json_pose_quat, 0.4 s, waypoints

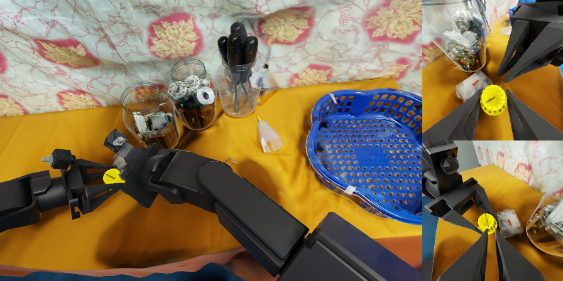R 484 184 85, 21 85 -48, 95 -29 -10, 13. L 482 221 60, 53 -70 -47, -79 -61 1, 45. Camera 309 -53 488, 54 14 -83, 11 -99 -10
{"right": {"position": [0.484, 0.184, 0.085], "rotation": [0.336, -0.706, -0.493, -0.383], "gripper": 0.013}, "left": {"position": [0.482, 0.221, 0.060], "rotation": [0.230, 0.769, -0.378, 0.460], "gripper": 0.045}}

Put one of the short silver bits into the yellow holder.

{"right": {"position": [0.485, 0.145, 0.078], "rotation": [0.261, -0.819, -0.391, -0.329], "gripper": 0.022}, "left": {"gripper": 0.033}}
